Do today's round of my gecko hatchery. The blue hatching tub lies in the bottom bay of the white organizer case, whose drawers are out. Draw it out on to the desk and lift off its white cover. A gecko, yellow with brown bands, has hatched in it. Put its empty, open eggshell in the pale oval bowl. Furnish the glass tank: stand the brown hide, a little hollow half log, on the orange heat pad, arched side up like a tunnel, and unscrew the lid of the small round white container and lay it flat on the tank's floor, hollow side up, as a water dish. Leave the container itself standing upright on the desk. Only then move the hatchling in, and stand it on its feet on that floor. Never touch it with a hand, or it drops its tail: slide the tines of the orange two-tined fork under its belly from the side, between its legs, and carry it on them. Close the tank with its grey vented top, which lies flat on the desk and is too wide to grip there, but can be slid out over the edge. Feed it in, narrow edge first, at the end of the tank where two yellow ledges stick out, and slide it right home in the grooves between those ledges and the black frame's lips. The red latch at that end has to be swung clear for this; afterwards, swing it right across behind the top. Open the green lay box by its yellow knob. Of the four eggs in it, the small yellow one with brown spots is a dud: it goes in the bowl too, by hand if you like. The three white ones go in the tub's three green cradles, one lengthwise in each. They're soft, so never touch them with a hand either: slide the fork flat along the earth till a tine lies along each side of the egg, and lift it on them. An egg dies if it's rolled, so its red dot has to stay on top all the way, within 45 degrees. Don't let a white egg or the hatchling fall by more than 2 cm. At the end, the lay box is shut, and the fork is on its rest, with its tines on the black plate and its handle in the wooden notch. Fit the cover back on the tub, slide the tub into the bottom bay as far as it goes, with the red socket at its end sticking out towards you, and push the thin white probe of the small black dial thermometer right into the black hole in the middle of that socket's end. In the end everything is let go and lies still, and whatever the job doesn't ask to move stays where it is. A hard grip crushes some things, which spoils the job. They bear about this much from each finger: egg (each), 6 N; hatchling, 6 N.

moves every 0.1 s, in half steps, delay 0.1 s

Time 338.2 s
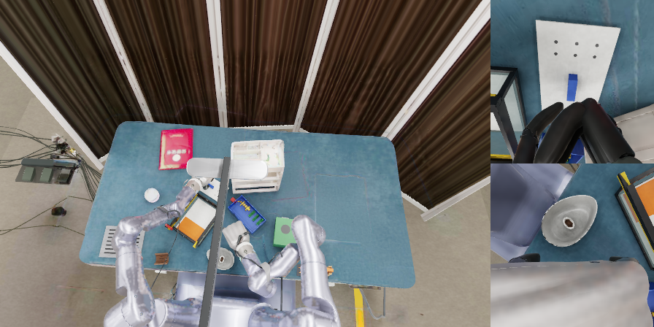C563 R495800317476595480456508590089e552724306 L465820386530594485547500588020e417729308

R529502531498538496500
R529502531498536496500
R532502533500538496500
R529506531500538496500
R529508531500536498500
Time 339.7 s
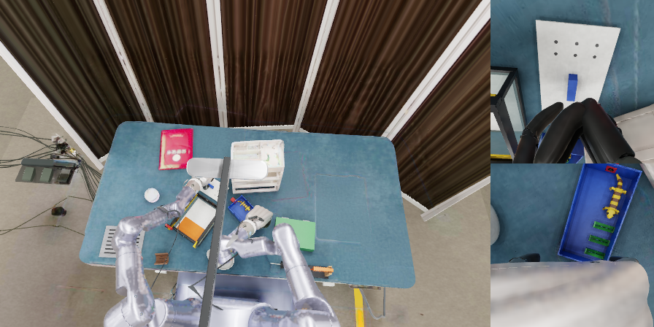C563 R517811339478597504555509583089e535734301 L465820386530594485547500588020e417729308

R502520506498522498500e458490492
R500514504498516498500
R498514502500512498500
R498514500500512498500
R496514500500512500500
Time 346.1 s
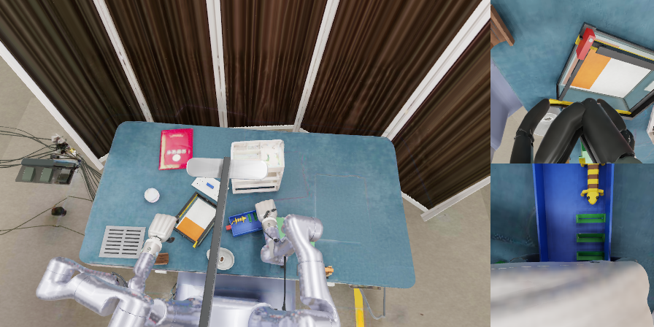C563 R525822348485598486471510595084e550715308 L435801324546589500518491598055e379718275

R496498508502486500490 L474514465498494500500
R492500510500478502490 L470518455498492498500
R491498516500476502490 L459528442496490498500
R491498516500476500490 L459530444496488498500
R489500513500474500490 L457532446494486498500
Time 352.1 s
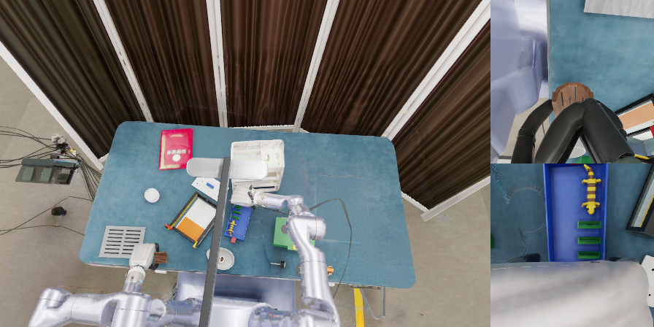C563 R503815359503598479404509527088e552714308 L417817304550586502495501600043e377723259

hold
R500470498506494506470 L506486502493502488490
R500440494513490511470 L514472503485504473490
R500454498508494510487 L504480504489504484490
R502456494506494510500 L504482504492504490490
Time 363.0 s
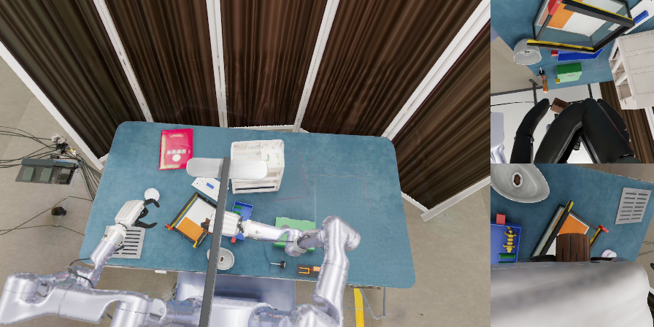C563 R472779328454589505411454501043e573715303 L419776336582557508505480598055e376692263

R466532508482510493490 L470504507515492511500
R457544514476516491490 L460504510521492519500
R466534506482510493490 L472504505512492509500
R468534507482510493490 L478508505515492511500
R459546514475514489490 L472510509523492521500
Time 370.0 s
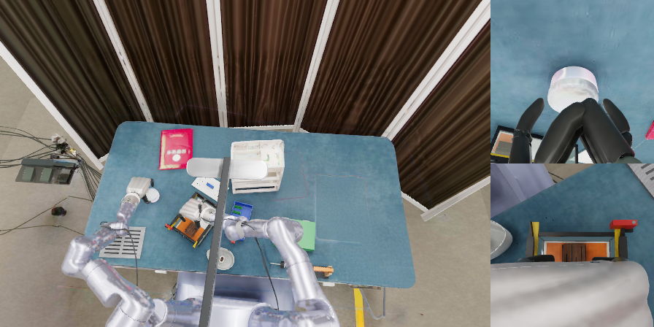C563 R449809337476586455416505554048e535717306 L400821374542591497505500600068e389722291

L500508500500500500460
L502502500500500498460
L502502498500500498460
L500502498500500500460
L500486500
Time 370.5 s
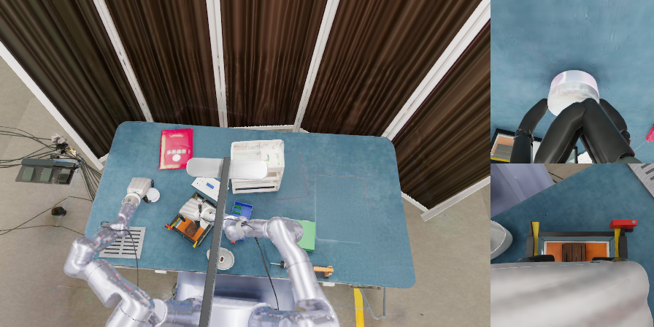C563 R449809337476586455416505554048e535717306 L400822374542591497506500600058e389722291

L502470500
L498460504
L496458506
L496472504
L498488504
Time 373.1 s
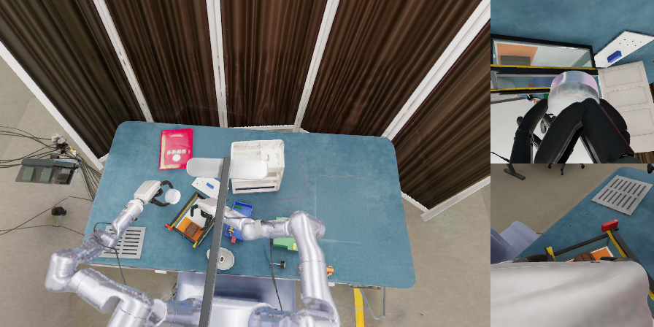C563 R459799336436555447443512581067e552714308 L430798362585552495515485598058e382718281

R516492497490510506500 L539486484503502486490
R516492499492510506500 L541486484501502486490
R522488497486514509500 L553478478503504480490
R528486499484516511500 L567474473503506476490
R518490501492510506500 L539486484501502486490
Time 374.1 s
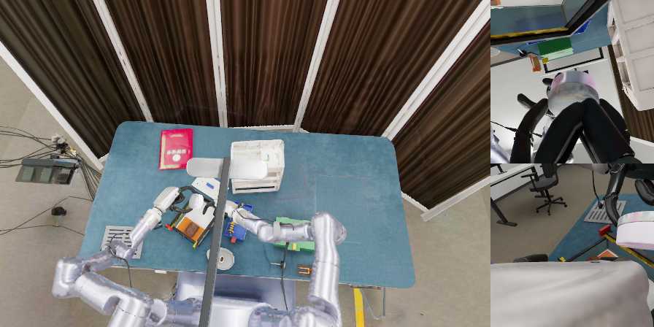C563 R470793336418535454460522589067e566713306 L454788352596525491516475596058e383726278

R522484497486514509500 L553478480501504478490
R530484501484518509500 L567474473503506476490
R518490501492510506500 L541486482501504486490
R518490499492510506500 L541484482501504484490
R524484497486514509500 L553478480503504478490
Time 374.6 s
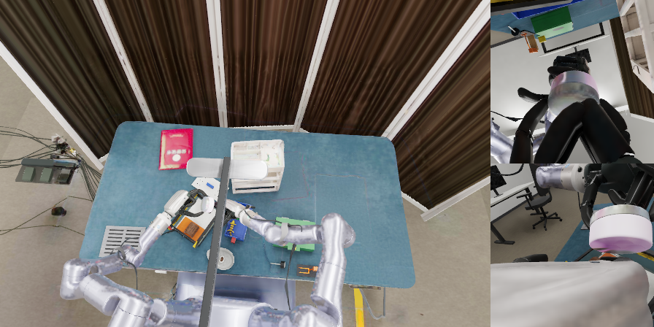C563 R475790336411525461468529590067e573712303 L466783348599510488514471595058e386733278

R528484501484516511500 L563476475503506476490
R532482501484518511500 L561474475503506474490
R532480497483520513500 L565474473505508472490
R526484499486516509500 L553480480505506476490
R530482499484518511500 L553480480505506474490
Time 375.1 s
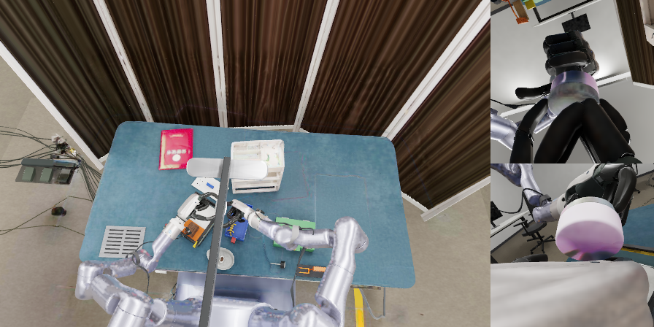C563 R483785335405512473479539590067e581711299 L480776342598488482512464593058e393742279

R536476498479522515500 L557474479505508468490
R542476500477526515500 L557476477504510464490
R538476498479524515500 L549482482506508464490
R536476496479524515500 L532492489505504480490
R536478498479524515500 L516498493
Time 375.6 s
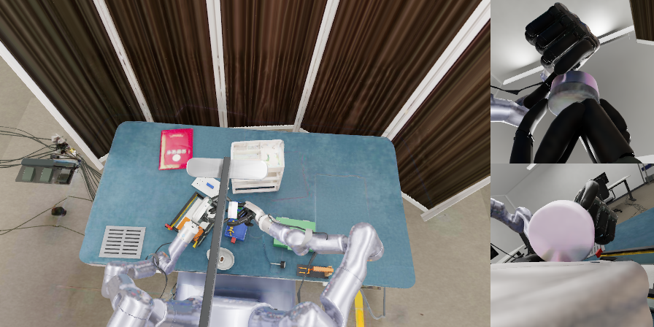C563 R492779335400494494492555583067e589707294 L491771338590463475508458590058e405752280

R534478498479524515500
R534480498477524515500 Le502496510
R532482497477524515500 Le503494512
R528484497481522513500
R516490497488514509500
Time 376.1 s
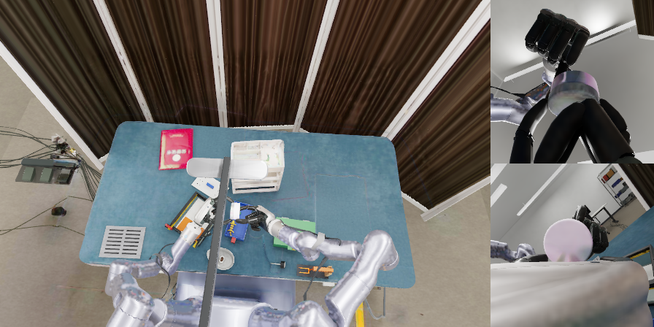C563 R500774335403482518500570572067e595704288 L492771338589463475507457590058e407753281

R514494499488514507500
R516494499486516509500
R516494497488514509500
R510496498492508506500
R510496500490510506500
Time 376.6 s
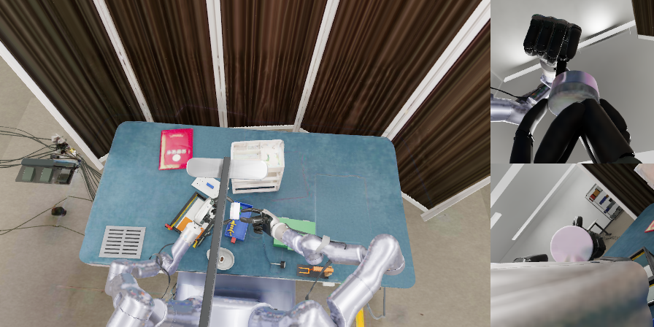C563 R504773335407479530504576565067e597702285 L492771338590463475507458590058e407753281

R512496499486514509500
R512498497486514509500
R510498498490510506500
R504498498496504504500
hold
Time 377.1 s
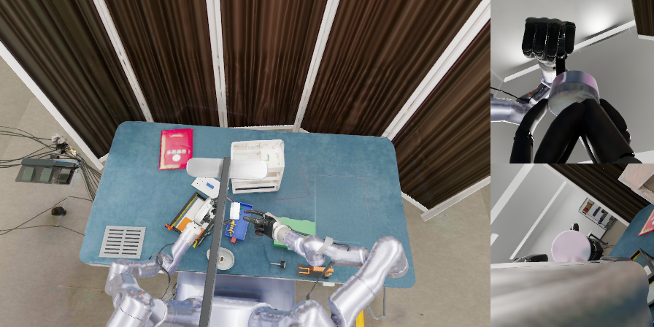C563 R506772335412477541505582557067e598702284 L492771338590463475507458590058e407753281

hold
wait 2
R488496503
R478494507
R484494507
R488496507
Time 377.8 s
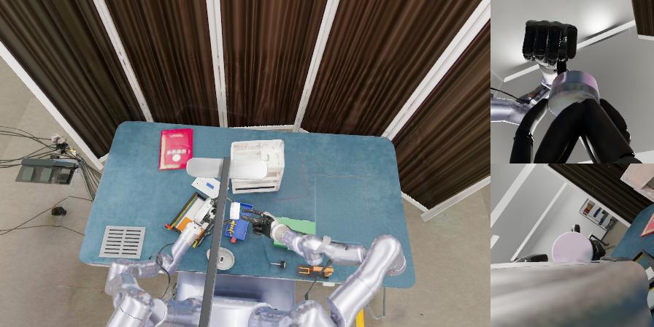C563 R504771335412476541504582557067e597702285 L492771338590463475507458590058e407753281

R486496509502500500500
R484494509
R492496506
R492498506
R488498507
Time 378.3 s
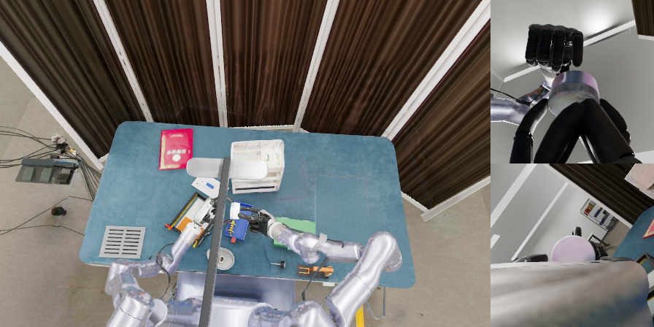C563 R501770337412476541504582558068e595702288 L492771338590463475507458590058e407753281

R486496505500500502500
R488496505
R494498504502500500460
R498498502502500500460
R500500502500500500460
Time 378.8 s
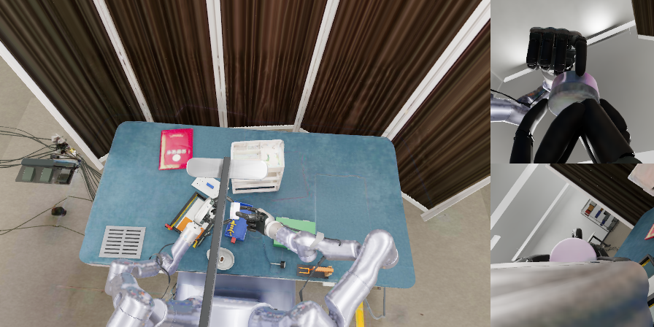C563 R499769338412475541503581558058e594703289 L491771338590463475507457590058e407753281

R500500502500500500460
R500500502500500500460
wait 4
R500500500516500499490 L500500500484500501490
R502500498532500497490 L500500498468500503490
R500502496538500496490 L498498496460500504490
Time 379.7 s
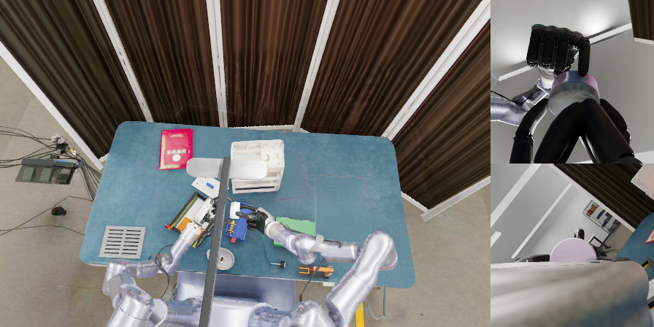C563 R499770338412471538504574567058e595710286 L492771338590462480507468594058e403750281

R500502498538500498490 L496498498460500502490
R500502498536500498490 L496498498462500502490
R502502500536502498490 L498498498462500502490
R500502498538502498490 L498496498462500500490
R500502498538500498490 L498496498462500502490
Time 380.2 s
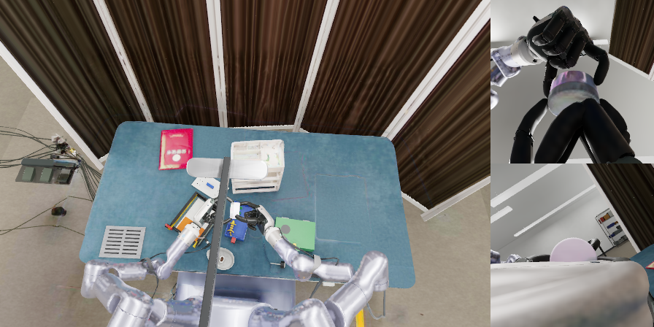C563 R499770338411462526506547588058e597733275 L491771338591459495507502600058e393740280

R502500500536500498490 L500494498462500502490
R502500500536502498490 L500494496462500500490
R502500500538502498490 L500494496462500502490
R504500500538502498490 L502494498462502502490
R502502500538502496490 L502494496462502502490
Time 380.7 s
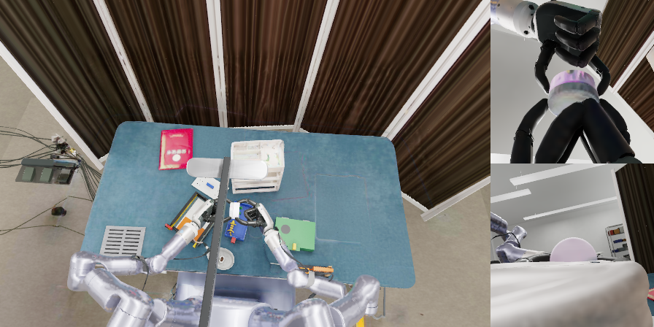C563 R499770338411457512506515599058e593749263 L491771338592461510506537593058e388727286

R500502498538500496490 L502496496462502504490
R500500498540500496490 L504494496462502502490
R498498500540500494490 L506492496464502502490
R496498500540500496490 L504494496464502504490
R498498498540500498490 L502494496464502504490
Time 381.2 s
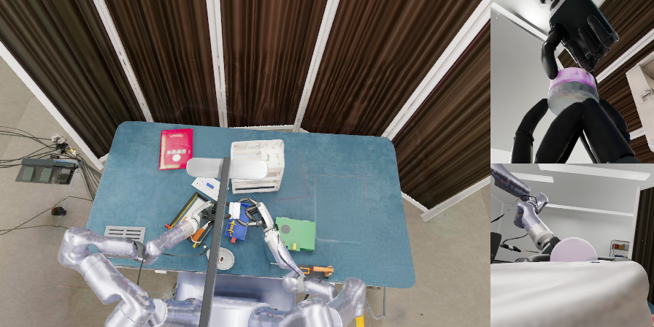C563 R499770338409458497506480598058e585756263 L491771338592469523504567574058e392706296

R498498498538500496490 L502494496464502504490
R498498502538502496490 L504494496464502504490
R500496502522502499490 L502494498480504501490
R502496500 L500494496494504500490
R504500500e501494512 L498500496
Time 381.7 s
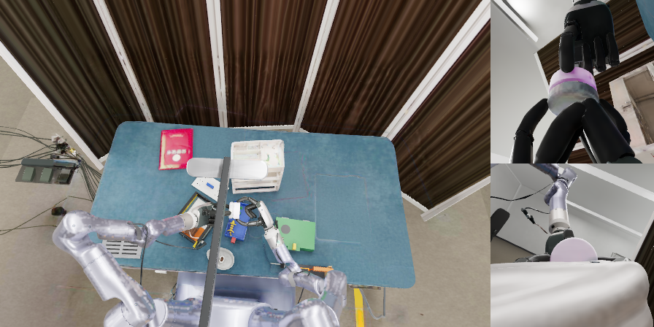C563 R499770338409461488506457590058e576760268 L490770338593477528503582557058e398689301

R504502502e501494512
hold
hold
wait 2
R510500498 L492498498
R520502495 L482496501
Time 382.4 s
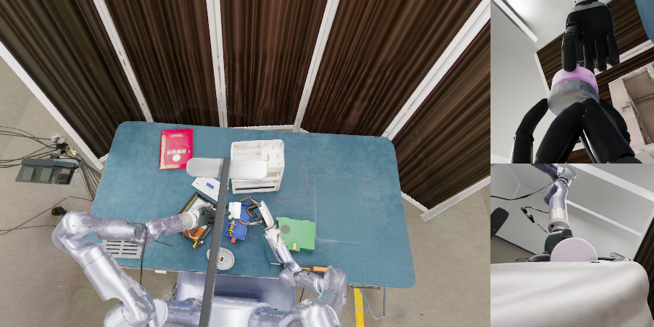C563 R500770338409461488506457590058e577759269 L490770337593477528503582557058e397689300

R528500497 L472498505
R530500499 L468500507
R544500498500506492490 L480496505512508507490
R556502495499510486490 L494490502523518515490
R570502497499514482490 L502492502525520517490
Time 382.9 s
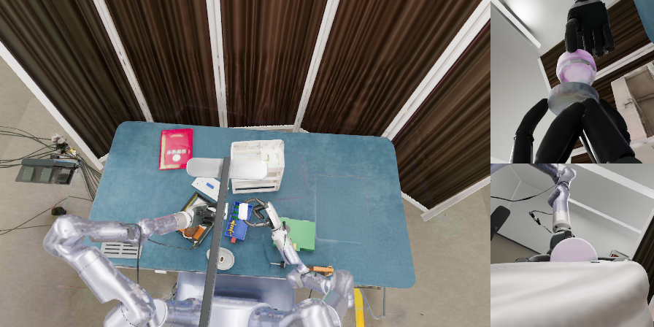C563 R509770337406466491507457590058e584756267 L486769337596480520504578562058e395687297

R574502497497514480490e559458479 L506498502523518515490
R558502499497512486490e543466486 L504500502515512511490
R558502499499512486490 L506506498515514511490
R566500495499512482490 L510512496521518513490
R562502497499512486490 L510512498517512511490
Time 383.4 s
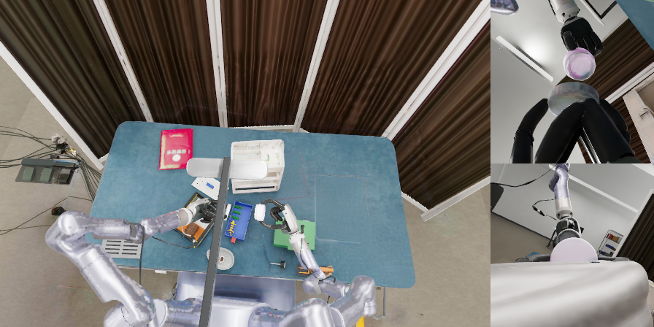C563 R525770336402482502510456589058e595747262 L487770336599490501506567574058e399684300

R554502497497510488490 L514518493517514511490
R554498495499512484490 L518524491521520515490
R538500500500508490490 L522532489523522517490
R514500501 L524534491525522517490
L526538489525522517490
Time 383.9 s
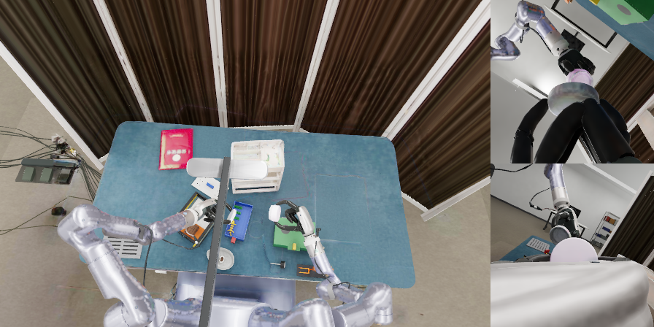C563 R535770335401490508512456589058e601741257 L492776333598505483512553584058e406687305

L528540489525522517490
L527540487523522517490
L527542487523522517490
L529544487525522517490
L531544485525522517490
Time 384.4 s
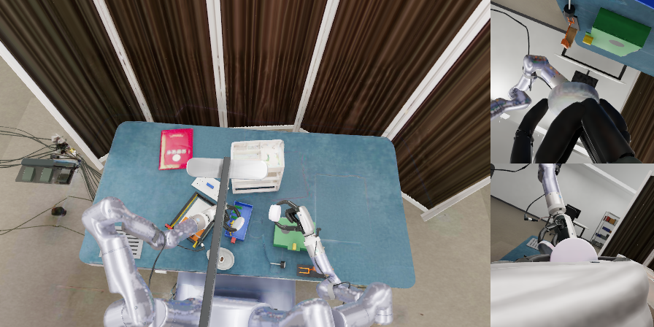C563 R535770336401490508512456589058e601741257 L498787330590527467523536590058e418694312

L531544483523522515490
L529544485523522515490e551542516
L529544485525522517490
L529542485523522517490
L527542483523522517490
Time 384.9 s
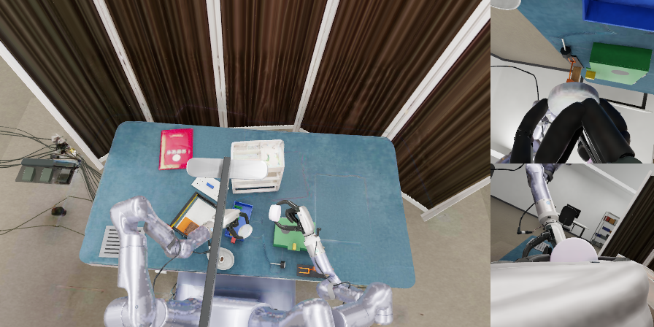C563 R535770336401490508512456589058e601741257 L505798325576548457538521590058e432703316

L527542485525522517490
L527542485523522517490
L525540487523522517490
L523538487525522517490
L523536487525522515490
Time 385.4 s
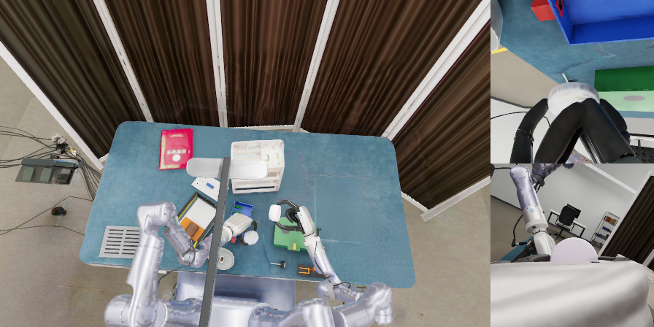C563 R535770336401490508512456589058e601741257 L511808322557569456554509584058e447710315

L521536487523522515490
L518532489523522515490
L510520494514514509490
L508516496512510509490
L506518500517512511490
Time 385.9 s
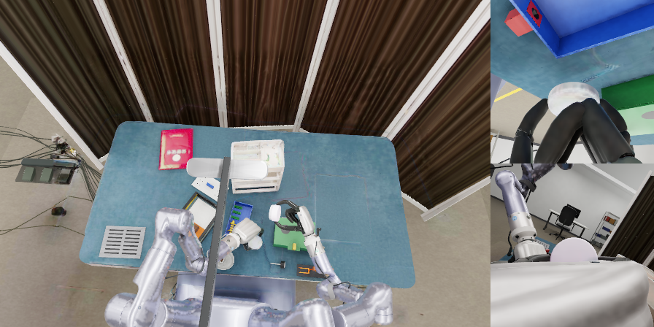C563 R535770336401490508512456589058e601741257 L515815320541582461566503575058e458716312

L508518498514512509490
L504512498508508506490
L504510500508508506490
L502512502512510507490
L504512500512510507490e508514494
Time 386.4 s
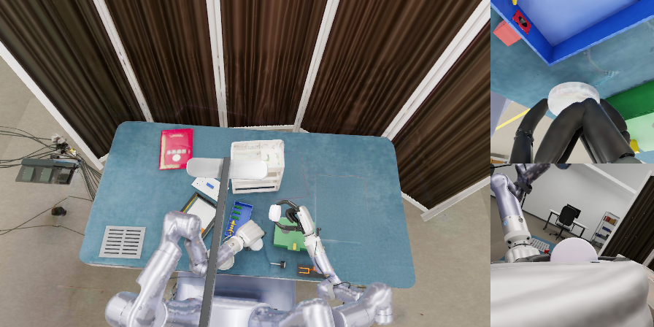C563 R535770336401490508512456589058e601741257 L516819319532589466573500568058e462718310

L502512500512510507490e506514494
L504508502506506504490
L502504502
hold
hold
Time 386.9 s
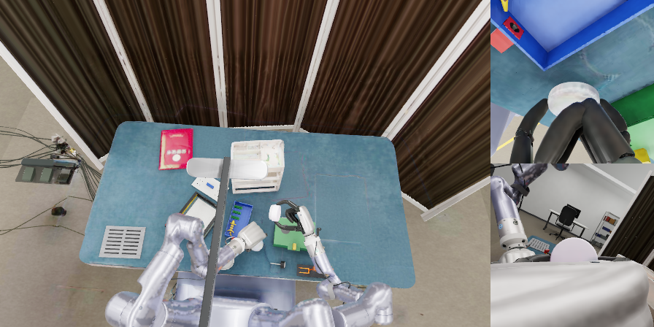C563 R535770336401490508512456589058e601741257 L516820319527591469576500565058e464721309

hold
L502516500
L502532498500500498490
L500530494
L498522494
L500510498498500500515
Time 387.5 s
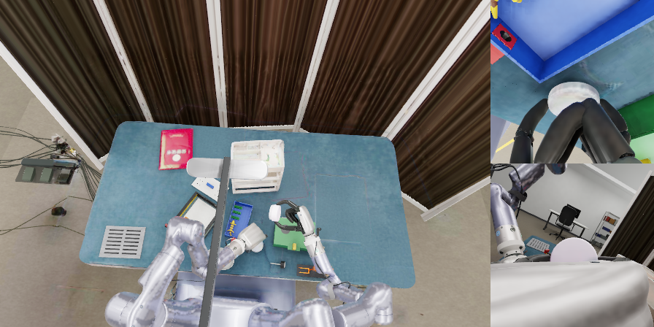C563 R535770336401490508512456589058e601741257 L517825319527591469576499565058e464724308

L498504498498500500515
L500500502500498500512
L500500502500498500505
L500498502
hold
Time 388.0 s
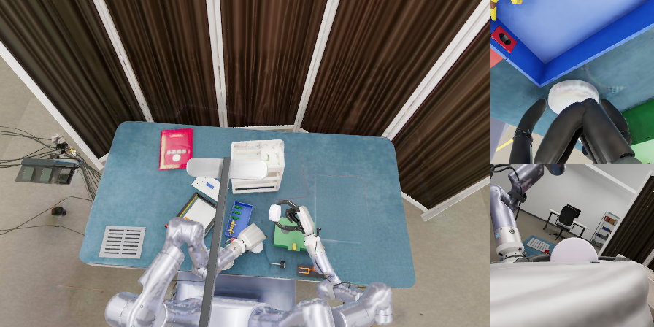C563 R535770336401490508512456589058e601741257 L516826319527591468576500565063e463724308

hold
L502472502
L502446502
L500440508499498488509e469466523
L494450510495496480509e449484524
L485460517491494474506
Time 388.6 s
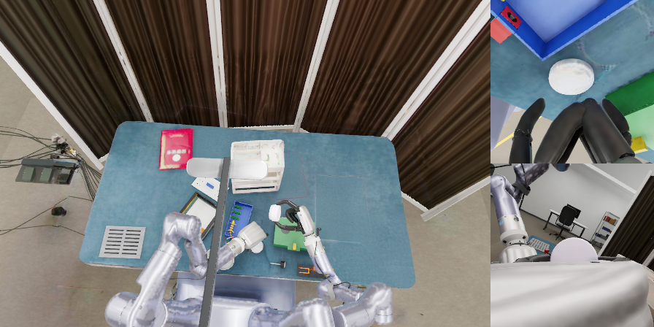C563 R535770336401490508512456589058e601741257 L517816318534588466576496565069e458719311

L483462523491494468500
L475464531491494468500
L470466535491494468500
L466464544491494468500
L464462544491494468500
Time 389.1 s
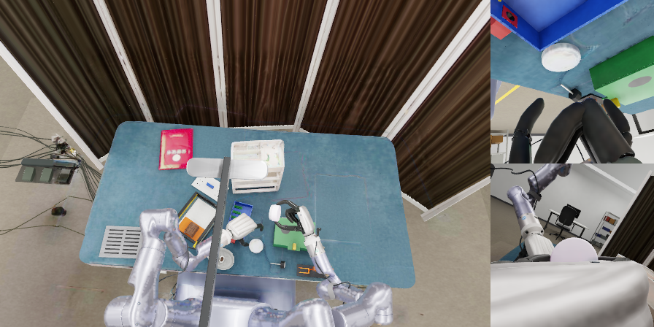C563 R535770336401490508512456589058e601741257 L512805325561568459568481570069e442720314

L464460546493494470500
L464460546491494470500
R488488505491498512490 L464456548491494468500
R476478507479496525490 L462456550493494468500
R459488516477496529490 L466454548493494468500
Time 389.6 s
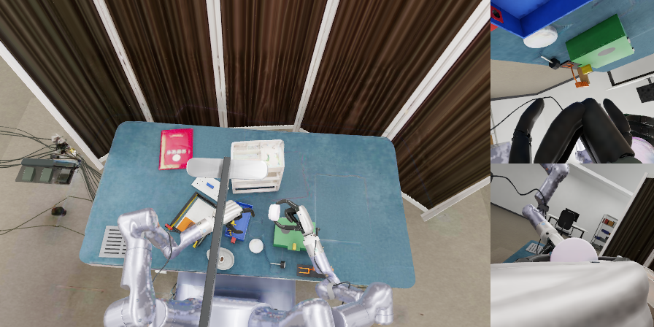C563 R533768336402482508514464592058e601742258 L505794336580541457557470577069e428721313

R447504522475496527490 L468454546493494468500
R435516523475496529490 L470456543493494470500
R433518523477496529490 L472460539493494470500
R455514514485498517490 L485476521495498482500
R457512516485498519490 L485480519495498480500
